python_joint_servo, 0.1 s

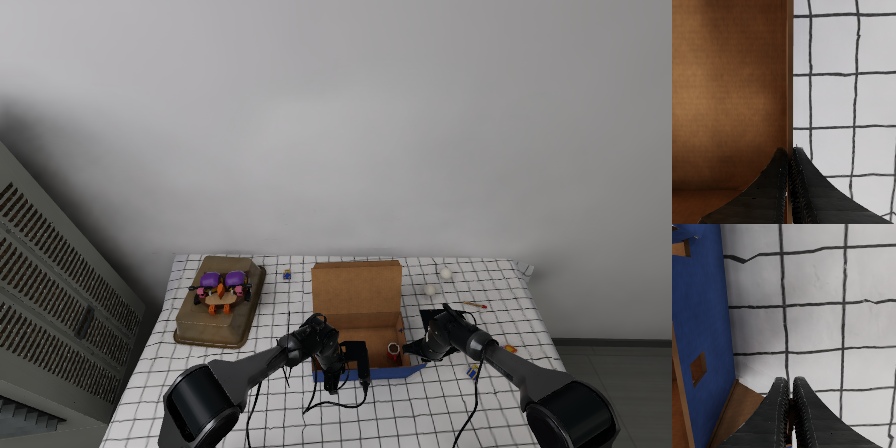R joints 25 90 -50 -4 49 24, 256 -191 80, 8 0 -100, 5 -100 0, 3. L joints -44 97 -59 -11 49 49, 215 45 88, 1 -17 -99, -100 -6 -1, 3. Camera -67 48 936, 69 1 -73, 1 -100 0
right.servo_j([0.432, 1.579, -0.870, -0.072, 0.851, 0.415])
right.gripper.move(0.003)
left.servo_j([-0.772, 1.685, -1.035, -0.199, 0.849, 0.862])
left.gripper.move(0.003)

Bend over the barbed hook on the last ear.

right.servo_j([0.420, 1.592, -0.890, -0.038, 0.847, 0.181])
right.gripper.move(0.000)
left.servo_j([-0.772, 1.704, -1.018, -0.202, 0.828, 0.871])
left.gripper.move(0.000)
